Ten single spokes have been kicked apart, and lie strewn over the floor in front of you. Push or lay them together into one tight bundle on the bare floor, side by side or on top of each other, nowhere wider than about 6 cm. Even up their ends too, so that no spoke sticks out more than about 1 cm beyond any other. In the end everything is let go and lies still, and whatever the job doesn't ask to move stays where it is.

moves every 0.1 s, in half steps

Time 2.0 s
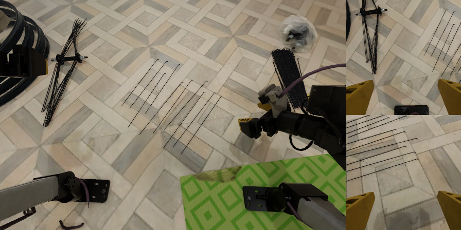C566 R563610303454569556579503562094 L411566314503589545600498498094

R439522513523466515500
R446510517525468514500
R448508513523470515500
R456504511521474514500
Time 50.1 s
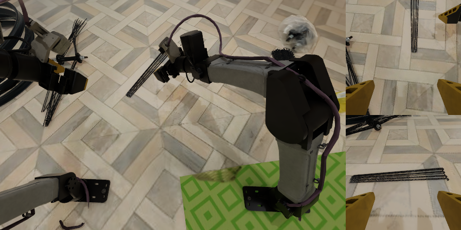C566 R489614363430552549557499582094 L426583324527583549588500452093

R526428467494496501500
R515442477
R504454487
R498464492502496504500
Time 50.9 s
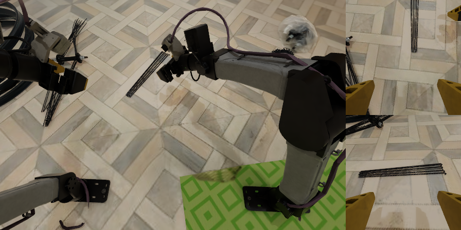C566 R493611360431556546557501582094 L426583324527583549588500452093

R495462498506496508500
R495460498506496508500
R493460499506496508500
R493460499506496508500
R494460501506496508500
R494460501506496508500
R493460499506496508500
R494460501506496508500
R493460499506496508500
R493460499506496508500
R493460499506496508500
R494460501506496508500
R494460501505498509500
R496462500506498508500
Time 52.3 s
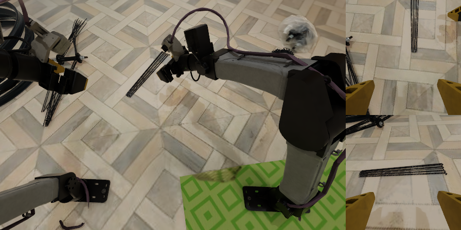C566 R492611360431556546556501583094 L426583324527583549588500452093

R496462500506498508500
R496462500506498508500
R496462502506498508500
R495462503506498508500
R495462503506498508500
R496462502506498508500
R496462502506498508500
R496462502506498508500
R496462502506498508500
R495462503506498508500
R496466502505500506500
R497474504505500504500
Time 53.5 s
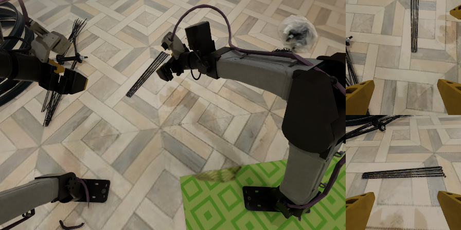C566 R492608360429554546555501583094 L426583324527583549588500452093

R497484504
R497490504
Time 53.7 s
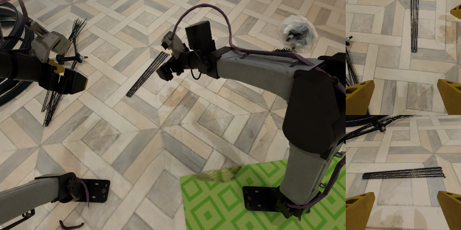C566 R492607360429554546555501583094 L426583324527583549588500452093

done
